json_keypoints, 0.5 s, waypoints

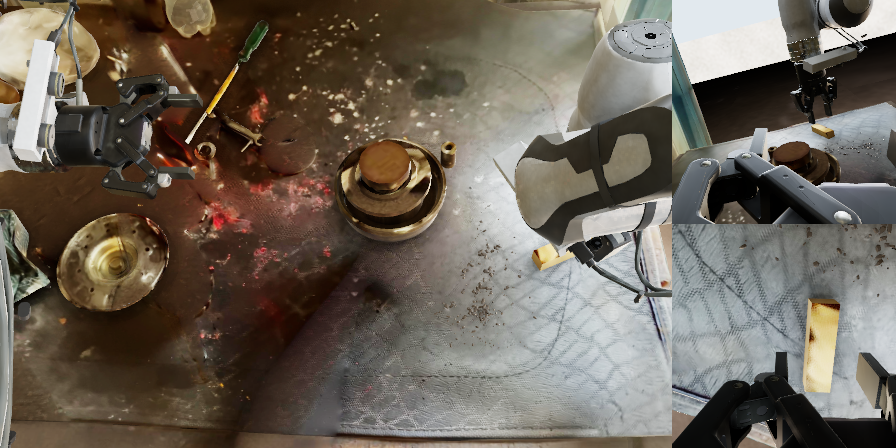R 449 -202 54, -1 0 -100, 89 45 -1, 56. L 492 256 218, -2 -100 0, -97 2 -25, 89. Camera 2 -1 852, 50 11 -86, 6 -99 -10
{"right": {"points": [450.2, -202.4, 173.7, 415.3, -218.9, 53.9, 483.2, -184.9, 53.5]}, "left": {"points": [494.6, 375.6, 217.4, 439.7, 256.5, 204.4, 545.0, 254.7, 231.7]}}

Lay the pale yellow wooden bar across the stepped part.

{"right": {"points": [453.0, -203.4, 170.5, 418.2, -220.5, 50.7, 487.3, -187.6, 50.4]}, "left": {"points": [494.6, 375.6, 217.5, 439.6, 256.6, 204.3, 544.9, 254.6, 231.7]}}
